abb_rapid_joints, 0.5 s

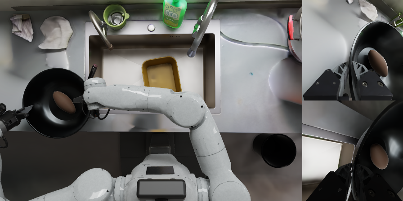R joints 3 -110 -14 -67 5 -15 53, 306 314 257, -5 39 -92, -15 91 39, 7. L joints 43 21 -9 -78 -90 37 -46, 262 591 253, 45 -28 -85, 15 -91 38, 6. Camera 286 3 1243, 1 4 -100, 0 -100 -4
T_ROB_R: MoveAbsJ [2.8,-109.5,-13.6,-66.7,4.5,-15.3,53.0], vmax, fine, tool0;
T_ROB_R: g_MoveTo 6.5;
T_ROB_L: MoveAbsJ [42.6,21.5,-9.4,-77.7,-90.3,36.9,-45.5], vmax, fine, tool0;
T_ROB_L: g_MoveTo 6.3;

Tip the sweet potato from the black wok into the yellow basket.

T_ROB_R: MoveAbsJ [4.9,-106.3,-12.0,-71.0,5.9,-14.5,54.3], vmax, fine, tool0;
T_ROB_R: g_MoveTo 0.0;
T_ROB_L: MoveAbsJ [41.9,24.6,-11.0,-82.4,-91.5,39.1,-43.5], vmax, fine, tool0;
T_ROB_L: g_MoveTo 0.0;
